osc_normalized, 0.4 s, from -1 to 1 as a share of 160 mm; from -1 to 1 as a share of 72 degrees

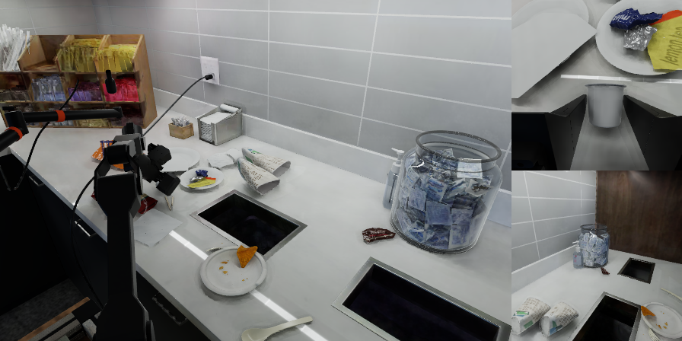R 357 512 29, 56 26 -78, 17 -97 -20, 42. Camera -63 -350 567, 61 63 -48, 71 -70 -1

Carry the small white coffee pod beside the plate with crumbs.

[0.050, -0.013, 0.044, 0.001, -0.018, 0.000, 0.13]
